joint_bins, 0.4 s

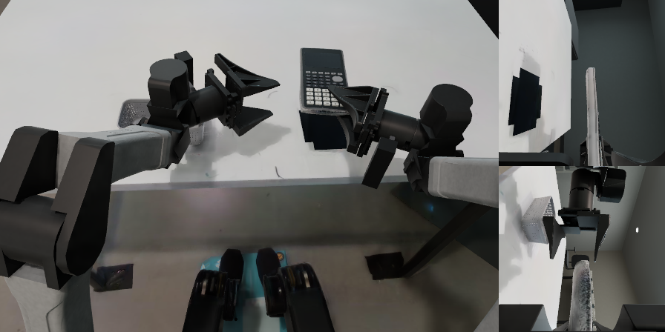R joints -3 107 55 50 -68 -90, 479 -134 168, 42 91 -1, 3 0 100, 20. L joints -14 118 74 37 43 -81, 479 -18 155, 55 -83 -9, -1 -11 99, 73. Camera -14 28 614, 60 -1 -80, -1 -100 1

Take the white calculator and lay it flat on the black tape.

128 128 128 128 128 128 0 118 146 152 126 121 118 250
